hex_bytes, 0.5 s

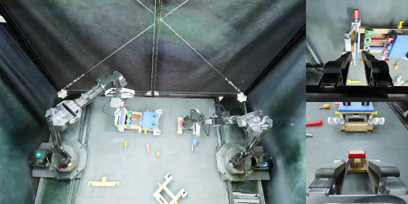R 210 1192 431, -86 50 9, 10 -1 99, 30. L -145 1071 508, -1 97 -24, 100 -1 -8, 18. Camera 1236, 3 90 44, 100 -3 0

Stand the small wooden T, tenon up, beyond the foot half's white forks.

7CF80181A800800800BE0800800800800800800B60
